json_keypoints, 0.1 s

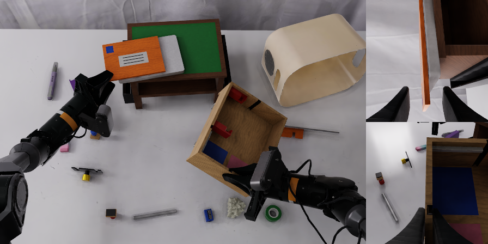R 274 -88 162, 32 85 -41, 92 -39 -8, 6. L 499 194 166, 83 -55 -11, -11 4 -99, 32. Camera -9 8 972, 45 1 -89, 2 -100 0
{"right": {"points": [235.4, -190.7, 211.1, 262.3, -83.2, 163.2, 286.2, -93.3, 161.0]}, "left": {"points": [400.0, 259.8, 179.8, 496.5, 194.8, 140.3, 502.3, 193.0, 192.4]}}

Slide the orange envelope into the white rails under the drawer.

{"right": {"points": [235.3, -190.6, 211.1, 265.0, -84.4, 162.9, 283.4, -92.1, 161.3]}, "left": {"points": [408.3, 258.3, 179.0, 506.0, 195.7, 138.8, 512.2, 194.0, 190.4]}}
